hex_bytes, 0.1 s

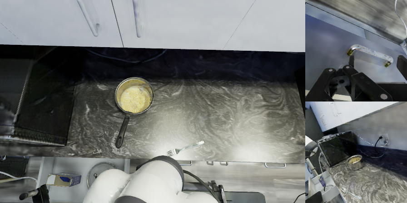R -310 918 -294, -25 91 34, -89 -7 -46, 70. Camera 842, 0 95 30, 100 0 0

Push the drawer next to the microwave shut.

8027FD7FD80080080034C
